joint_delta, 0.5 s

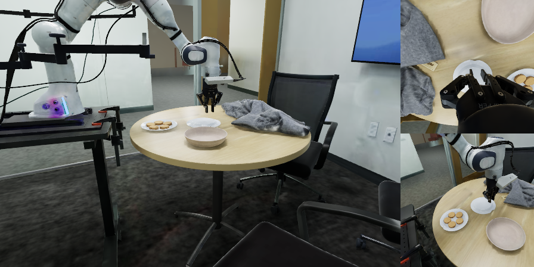R joints -1 45 -3 -97 4 141 -108, 669 -44 91, 0 0 -100, -99 -17 0, 30. Camera 326 -1248 415, 22 91 -34, 97 -24 0

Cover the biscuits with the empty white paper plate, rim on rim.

R482574503554504519482501
